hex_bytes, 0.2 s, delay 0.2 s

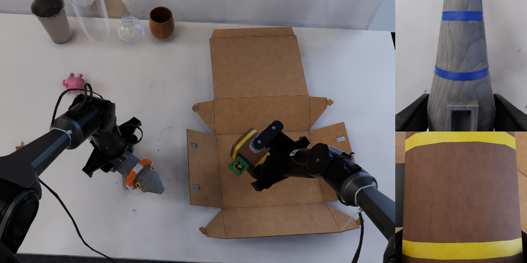R 171 784 303, -32 89 34, 73 1 68, 71. L -174 800 318, 4 100 -2, 62 -1 79, 54. Camera 857, 2 90 44, 100 -2 0

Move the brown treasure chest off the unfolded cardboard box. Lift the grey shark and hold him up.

94A7628028008008006A07CC70B78277F78A7769FA
